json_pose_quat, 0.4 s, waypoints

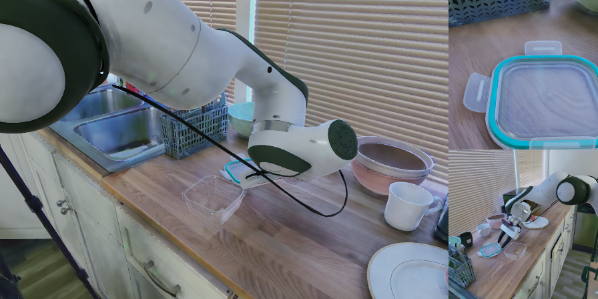R 697 -100 24, 33 63 -70, 89 -46 0, 67. Camera 134 -432 465, 68 56 -47, 64 -77 1
{"arm": {"position": [0.697, -0.100, 0.024], "rotation": [0.201, -0.787, -0.479, -0.332], "gripper": 0.067}}

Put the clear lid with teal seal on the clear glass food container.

{"arm": {"position": [0.704, -0.084, 0.027], "rotation": [0.203, -0.786, -0.480, -0.332], "gripper": 0.068}}
